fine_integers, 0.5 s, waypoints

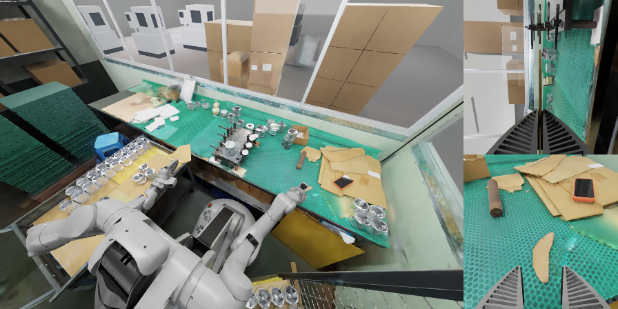R 673 -424 255, 69 -28 -66, -36 -93 3, 55. L 409 445 360, 97 22 -8, -8 -3 -100, 3. Camera 65 -213 1157, 56 32 -76, 49 -87 0
67298,-42374,25487,26760,-4745,11913,5481,40932,44460,35987,-13761,10907,-10161,311

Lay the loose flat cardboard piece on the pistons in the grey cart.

68559,-42559,25455,26906,-5303,11855,5600,32673,61750,28585,-15426,8380,-7438,0
